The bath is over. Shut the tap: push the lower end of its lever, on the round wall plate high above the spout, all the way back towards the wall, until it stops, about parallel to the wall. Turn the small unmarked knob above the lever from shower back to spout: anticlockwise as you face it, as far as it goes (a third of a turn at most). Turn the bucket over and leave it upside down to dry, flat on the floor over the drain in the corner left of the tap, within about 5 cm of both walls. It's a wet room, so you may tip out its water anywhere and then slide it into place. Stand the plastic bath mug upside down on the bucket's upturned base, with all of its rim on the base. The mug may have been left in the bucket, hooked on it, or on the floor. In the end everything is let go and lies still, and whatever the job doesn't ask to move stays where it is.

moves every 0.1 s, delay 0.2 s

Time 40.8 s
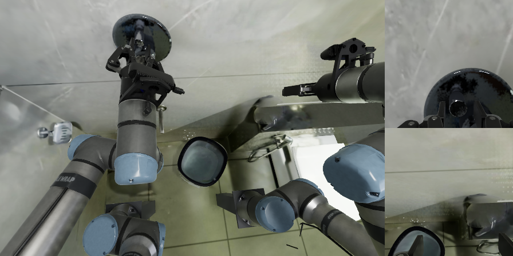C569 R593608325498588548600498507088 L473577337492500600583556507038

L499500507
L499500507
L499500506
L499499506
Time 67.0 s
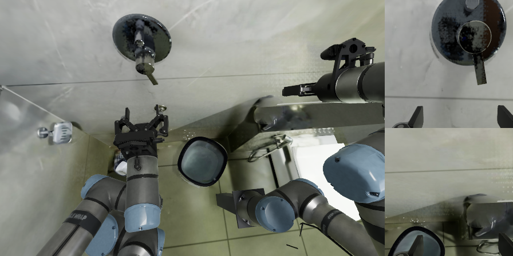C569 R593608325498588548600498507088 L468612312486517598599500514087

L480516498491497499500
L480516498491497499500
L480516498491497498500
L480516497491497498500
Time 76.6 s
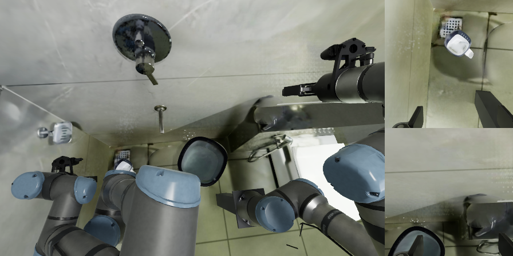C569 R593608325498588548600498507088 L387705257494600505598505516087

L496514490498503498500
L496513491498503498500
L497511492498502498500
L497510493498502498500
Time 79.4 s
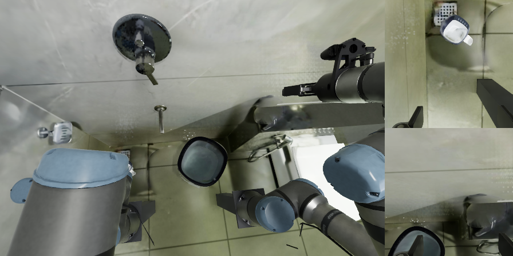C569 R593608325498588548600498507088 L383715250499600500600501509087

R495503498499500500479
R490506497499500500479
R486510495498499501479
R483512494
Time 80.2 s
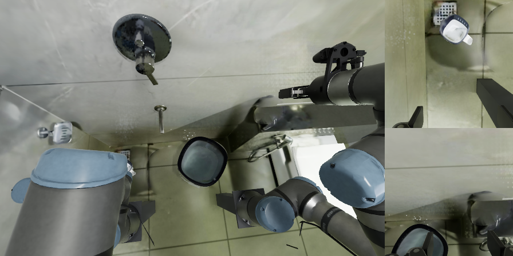C569 R588611323497588547600499507067 L383716250500600500600501509087

R481513493498500500500
R481513493498500500500
R480514493497500500500
R480514493
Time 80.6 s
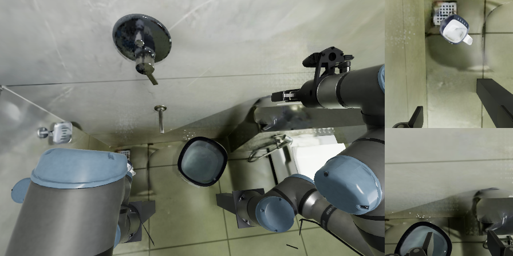C569 R583614322496589545600500508067 L383716250500600500600501509087

R480514493498499501500
R480514493498499501500
R480514493
R481513494498499501500
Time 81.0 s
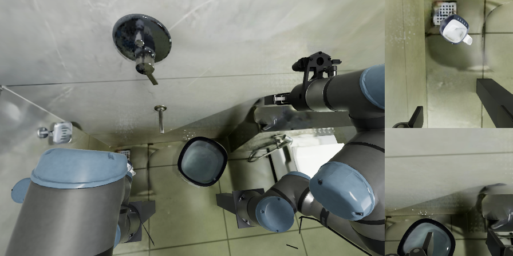C569 R578618320496590543600501508067 L383716250500600500600500509087

R481513494
R481513494497499501500
R481513494
R480513493
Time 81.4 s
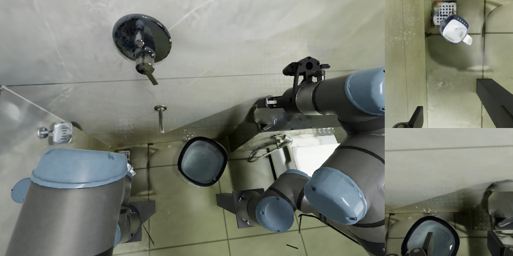C569 R573621319495591542600502509067 L383716250500600500600500509087

R480514493497499501500
R479514493
R480514493
R480513494498499500500
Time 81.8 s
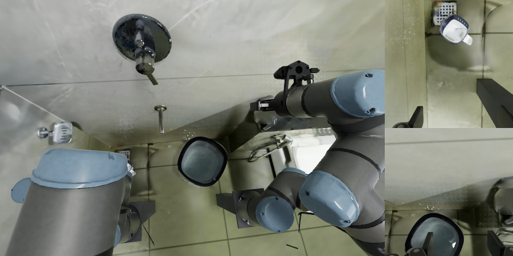C569 R569624318494591540599503510067 L383716250500600500600500509087

R481513494498499500500
R481513494498499501500
R481514494
R480514494497500501500
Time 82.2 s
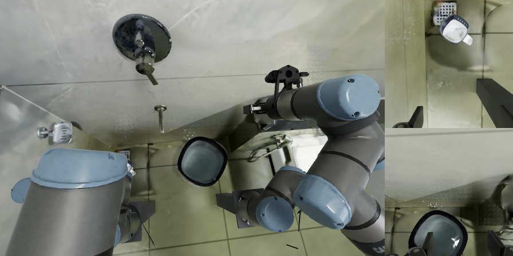C569 R564627316493592539599503510067 L383716250500600500600500509087

R479514493
R479514493497499501500
R479514493
R480514494
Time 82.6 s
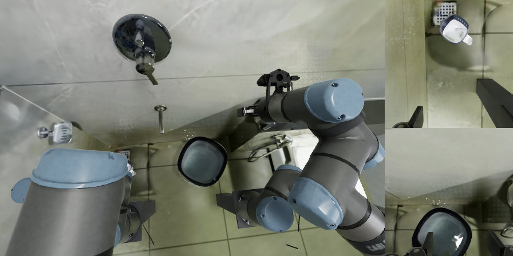C569 R560630315492593537599504510067 L383716250500600500600500509087

R480514494498499501500
R480514494
R480513494497499501500
R480514493
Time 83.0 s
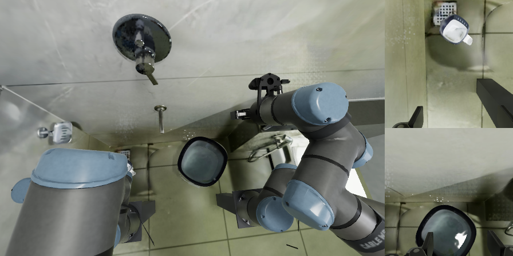C569 R554633313491593535599505511067 L383716250500600500600500509087

R479514493
R479514493497499500500
R479514493
R480513494
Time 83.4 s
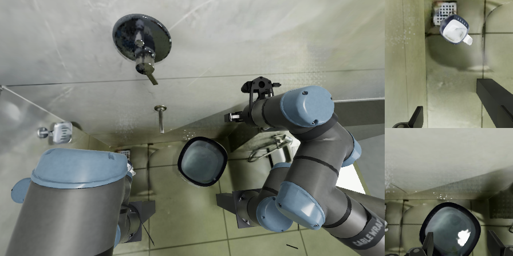C569 R550636312490594533599506512067 L383716250500600500600500509087

R480513494498499501500
R480513494
R480514493497499501500
R480514493
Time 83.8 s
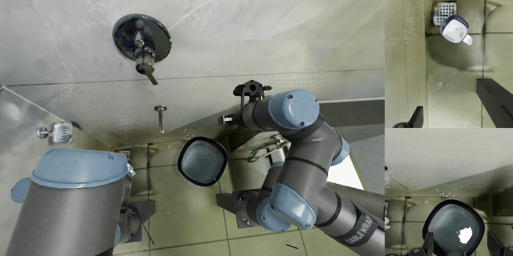C569 R545639310490594532599507512067 L383716250500600500600501509087

R480514493
R479514493497500501500
R479514493
R480514493
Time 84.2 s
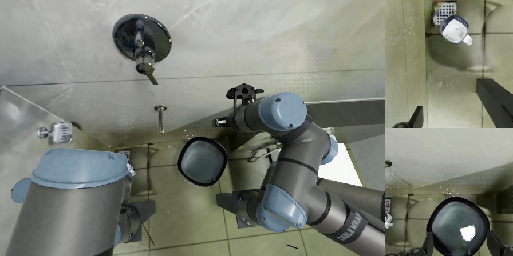C569 R540642309489595530599508513067 L383716250500600500600501509087

R480514494498499501500
R480514494
R480514494498499501500
R480514493497499501500
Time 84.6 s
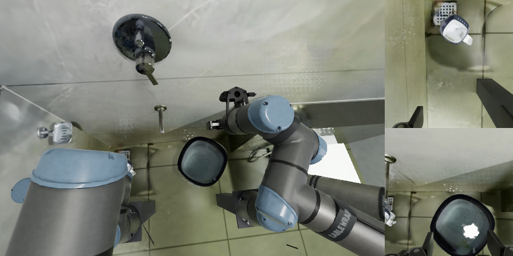C569 R535646307488595528599509513067 L383716250500600500600501509087

R480514493497499501500
R480514493497499501500
R480514493
R480513493
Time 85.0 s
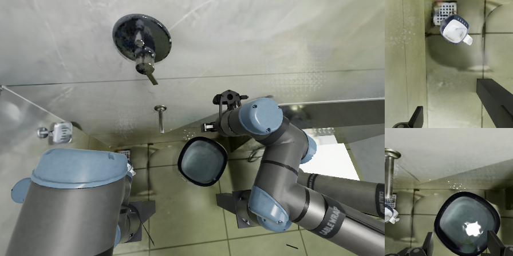C569 R530649306487596526599510513067 L383716250500600500600501509087

R480513493498499501500
R480514493
R480514494
R480515494498499501500
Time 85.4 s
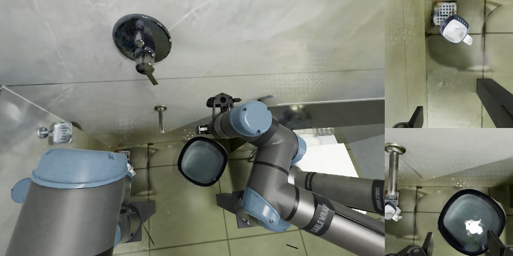C569 R525652305486596525598511514067 L383716250499600500600501509087

R480515494
R480515494498498501500
R480515493
R481514493
